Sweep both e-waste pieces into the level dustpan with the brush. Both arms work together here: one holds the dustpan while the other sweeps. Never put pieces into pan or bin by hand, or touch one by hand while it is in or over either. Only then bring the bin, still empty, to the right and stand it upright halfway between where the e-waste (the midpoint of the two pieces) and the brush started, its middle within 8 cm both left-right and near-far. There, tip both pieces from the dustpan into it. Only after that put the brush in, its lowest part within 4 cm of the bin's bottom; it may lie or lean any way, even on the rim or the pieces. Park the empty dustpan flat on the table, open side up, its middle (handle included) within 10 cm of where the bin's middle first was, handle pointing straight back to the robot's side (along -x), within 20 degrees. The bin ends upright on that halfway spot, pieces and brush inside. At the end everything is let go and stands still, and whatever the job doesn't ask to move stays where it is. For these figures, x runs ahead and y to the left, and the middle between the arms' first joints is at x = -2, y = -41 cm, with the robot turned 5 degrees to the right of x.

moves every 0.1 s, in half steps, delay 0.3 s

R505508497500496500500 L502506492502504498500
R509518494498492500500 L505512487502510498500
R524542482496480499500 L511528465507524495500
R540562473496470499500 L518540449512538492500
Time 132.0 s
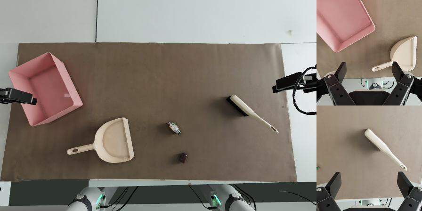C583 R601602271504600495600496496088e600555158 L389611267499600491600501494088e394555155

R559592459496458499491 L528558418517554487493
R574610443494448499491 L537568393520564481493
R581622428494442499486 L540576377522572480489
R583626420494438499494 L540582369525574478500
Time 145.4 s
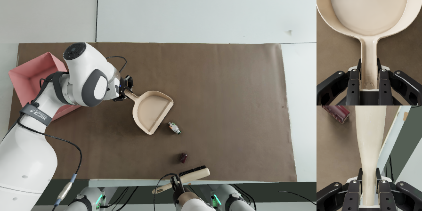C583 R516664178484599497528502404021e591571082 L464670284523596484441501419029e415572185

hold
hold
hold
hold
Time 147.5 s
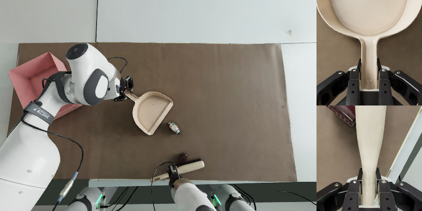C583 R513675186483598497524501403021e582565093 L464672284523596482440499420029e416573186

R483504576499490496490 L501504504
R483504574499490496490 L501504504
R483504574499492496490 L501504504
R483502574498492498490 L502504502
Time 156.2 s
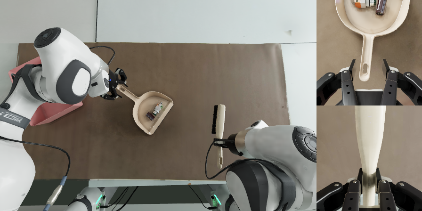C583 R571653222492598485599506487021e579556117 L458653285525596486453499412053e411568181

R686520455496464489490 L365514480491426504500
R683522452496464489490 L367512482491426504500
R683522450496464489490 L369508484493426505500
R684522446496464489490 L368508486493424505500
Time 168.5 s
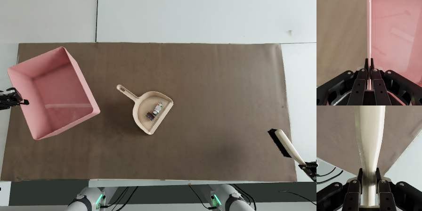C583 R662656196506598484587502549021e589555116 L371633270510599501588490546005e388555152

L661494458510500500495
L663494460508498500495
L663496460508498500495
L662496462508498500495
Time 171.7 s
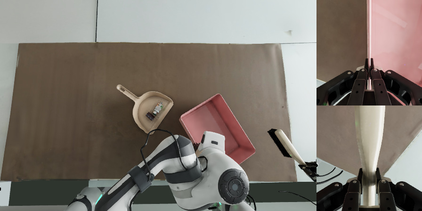C583 R663656196507598484587502549021e589555116 L544661221506600506588492548005e433569168

L511544516501498494495
L509544516
L509538514
L509534514
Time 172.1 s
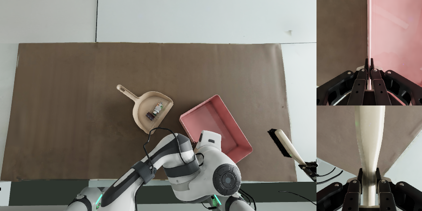C583 R663656196507598484587502549021e589555116 L545667221507600505587491548005e434571169

L509530514
L509528514
L509528514
L509528514
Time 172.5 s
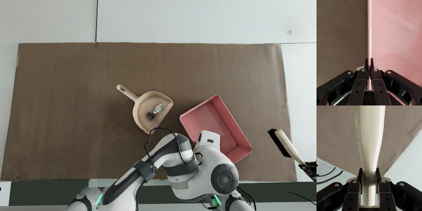C583 R663656196507598484587502549021e589555116 L544669221507600506587491548005e434571169

L508524512
L504518509
L501508504
hold
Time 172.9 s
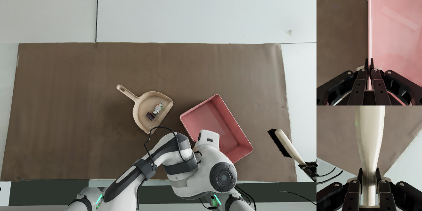C583 R663656196507598484587502549021e589555116 L545671222508599506587490548005e434571170

hold
hold
hold
hold
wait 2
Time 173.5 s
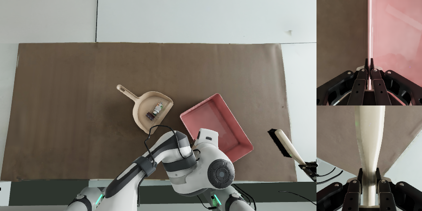C583 R663656196506598484587502549021e589555116 L546672223509599506587489548005e435572171

hold
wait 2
L500504500500500500539
L500504500500500500539
L500504500500500500539
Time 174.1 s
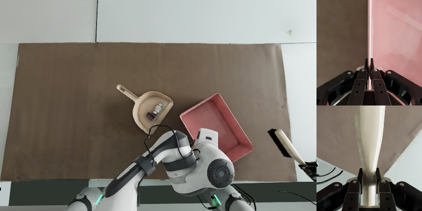C583 R663656196506598484587502549021e589555116 L546672223509599506587489548005e435572171

L502500498500500500525
L505480497502500498512
L505466495
L501432494
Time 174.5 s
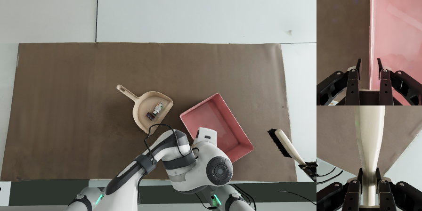C583 R663656196506598484587502549021e589555116 L545674223508600505587490549039e435573172

L494402491
L469374502505516497500
L443358511509530494500
L419386527514550489500
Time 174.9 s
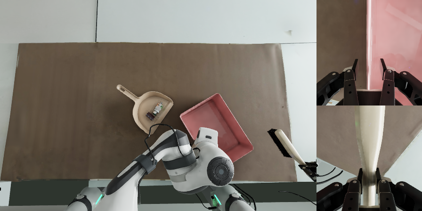C583 R663656196506598484587502549021e589555116 L546671223509599506586489549044e434572171

L402424532515564487500
L396462533518570483500
L395486535518572481500
L398496533520574480505
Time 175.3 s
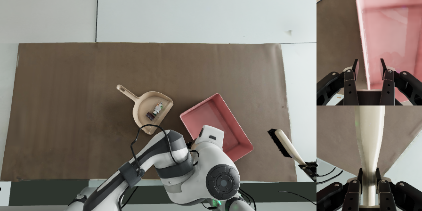C583 R663656196506598484587502549021e589555116 L542655229515598511592482535044e428567168

L400494533522574480505
L402490534524572480506
L404486534524572480500
L407482537527572479500
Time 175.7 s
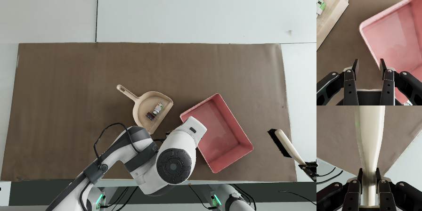C583 R663656196506598484587502549021e589555116 L529653239528595512596472498047e418561163

L411482538527570479500
L434480526522550484500
L435480528522552482500
L435480528520558480500
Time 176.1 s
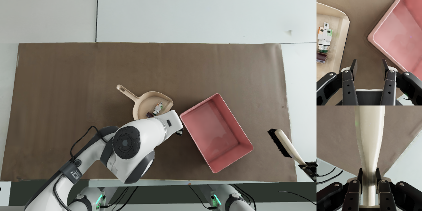C583 R663656196506598484587502549021e589555116 L516654247541591509585465461050e412559160

L426480534523568478500
L419480541523572478500
L424476546523572476505
L433472550524574472505
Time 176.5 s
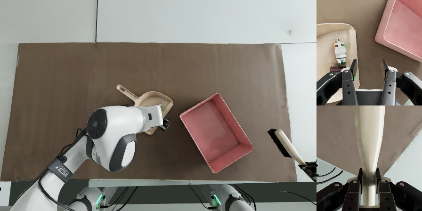C583 R663656196506598484587502549021e589555116 L505655255550587505568465435050e409558161

L442474556522574470506
L447478561522576470500
L450480566523576468500
L454480568523576468500
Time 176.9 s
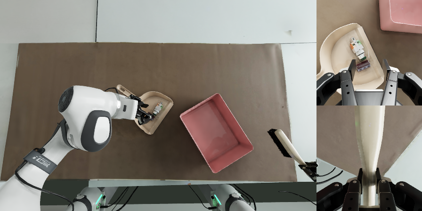C583 R663656196506598484587502549021e589555116 L489655262556583495537469412055e406559165

L452480570523576468500
L447482571524576470500
L446486569524574472500
L446488567523572474500
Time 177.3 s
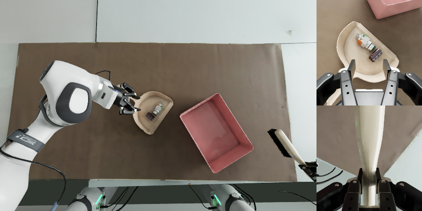C583 R663656196507598484587502549021e589555116 L478655270561577481500476403057e403564176

L454496560523566476505
L461504555521560478505
L475516542518548483505
L488524532513538484500
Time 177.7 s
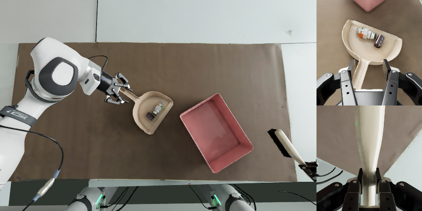C583 R663656196507598484587502549021e589555116 L466656279560573467465487407057e400573189

L500518518511526488500
L507508507508520489500
L510492502506516491500
L511480498505514493500
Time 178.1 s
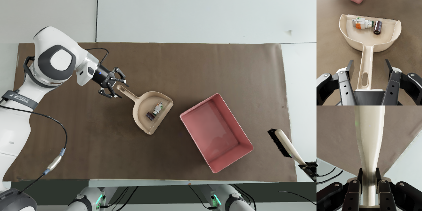C583 R663656196506598484587502549021e589555116 L460662286557572460447495415061e398582199

L511474496505512493500
L511472496505510493500
L511474494505510493500
L511476494505510493500
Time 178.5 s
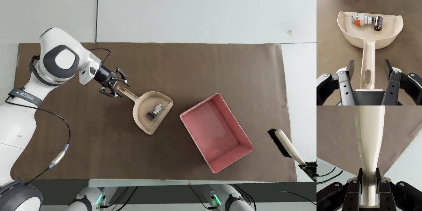C583 R663656196506598484587502549021e589555116 L460665287557571459445496417061e398586202

L511476494505510493500
L509476494505510493500
L509476494505510493500
L509476494505510493500
L509476494505510493500
L509476494505510493500
L509476496505508495500
L507482495503506496500
L505488497
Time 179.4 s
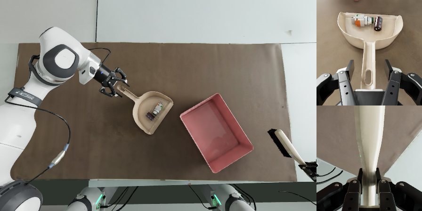C583 R663656196506598484587502549021e589555116 L460665287557571459443497418061e398586202

L503492496
L503494496
L503496496
L503496496
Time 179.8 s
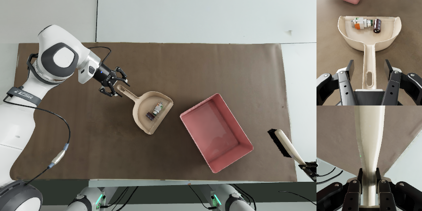C583 R663656196507598484587502549021e589555116 L461663287557571458441499419061e398586202

L503496496
L503496496
L503496496
L502496498
L502496498
L502496498
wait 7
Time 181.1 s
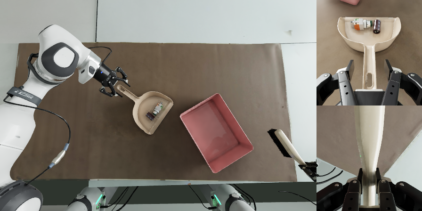C583 R663656196506598484587502549021e589555116 L461662287557571458440500420061e399586202

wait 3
L503508496
L505516495
L512536490
L519554487
L523566488
L524570490
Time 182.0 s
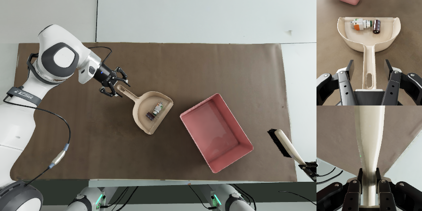C583 R663656196506598484587502549021e589555116 L461662286556571458440500420061e399585202

L521558496
L518546501
L513530507503496496493
L511520508503496496493
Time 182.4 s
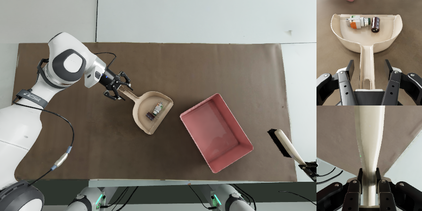C583 R663656196506598484587502549021e589555116 L464670283555571456440498420061e400585202

L510514510503496496488
L510514510503496496495
L510512510503496496490
L510512510503496496495
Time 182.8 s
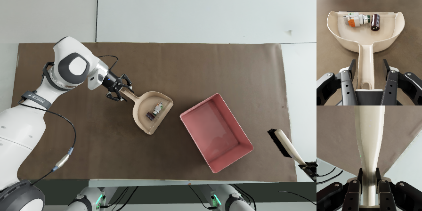C583 R663656196506598484587502549021e589555116 L464673282555571456440498420054e400586202

L510514510503496496490
L510514510503496496495
L511512508503498496460
L511508506501498496461
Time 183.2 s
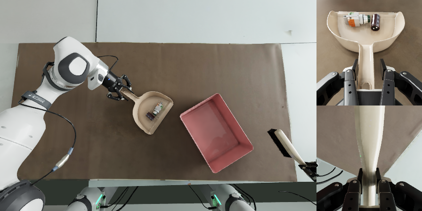C583 R663656196506598484587502549021e589555116 L464673282555571457440498420044e400586202

L511508506501498496463
L509508506501498496472
L509508506501498496472
L509508506501498496472
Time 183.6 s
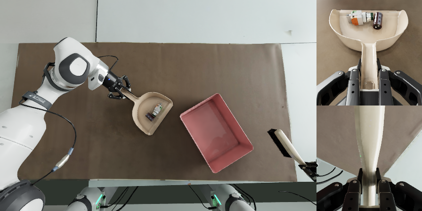C583 R663656196506598484587502549021e589555116 L464674283555571457440499420029e400586202

L509500506
L509494506
L509474506499498494490
L509452506497498493490
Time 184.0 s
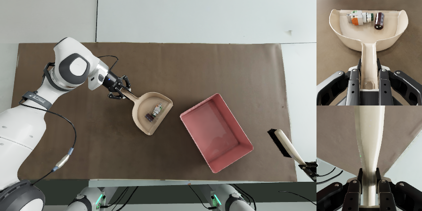C583 R663656196506598484587502549021e589555116 L464674283555571457440499420029e400586202

L507420507498498491490
L505392505494498491490
L502372500492498490490
L500364500490496490490
L500374498489496492490
L502386498489496492490
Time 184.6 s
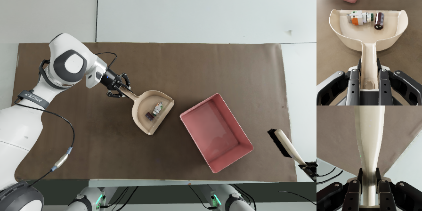C583 R663656196506598484587502549021e589555116 L465669284557570458440501420029e400585202

L502406498491496494490
L504420499491496494490
L505436497491496496490
L505448497491496496490
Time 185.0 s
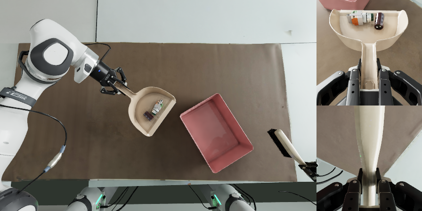C583 R663656196506598484587502549021e589555116 L464651284560567457440502420029e398583200

L503460496491496496490
L503468496493496497490
L503472496492496498490
L503474496492496498490
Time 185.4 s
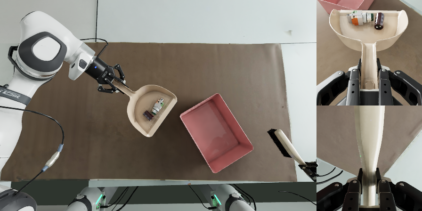C583 R663656196506598484587502549021e589555116 L465645284560567456440502420029e398582200

L503474496492496498490
L501474496492496498490
L501474496492496498490
L500478498493498497490
L500482498494498497490
L502484498494498497490
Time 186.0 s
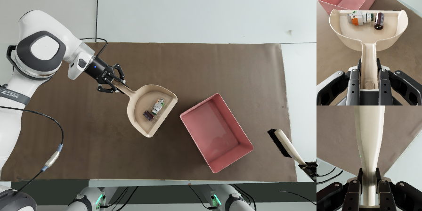C583 R663656196506598484587502549021e589555116 L465644284561566456440502420029e398582200

L504486499494498497490
L504486499494498499490
L502486500494498499490
L502486500
L502486500
L502488500
L502488500
L502488500
L502488500
L502488500
L502490502
L501494504
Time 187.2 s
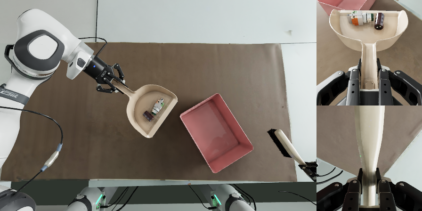C583 R663656196506598484587502549021e589555116 L465643284561566455440501420029e397582200

L501498504
L504500503
L504502503
L504502503
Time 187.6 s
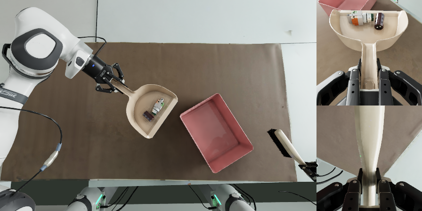C583 R663656196506598484587502549021e589555116 L465641283561565455441500420029e397583200

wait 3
L507500497500498498490
L512500492500496500490
L524498480500490500490
L537500467502484502490
